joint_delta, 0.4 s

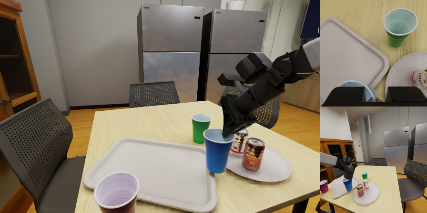R joints 6 105 73 -18 -8 4, 443 72 143, 61 21 -76, 13 -98 -16, 5. Camera 104 413 385, 89 -31 -32, -33 -94 0

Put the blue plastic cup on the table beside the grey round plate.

R478356355541489489498
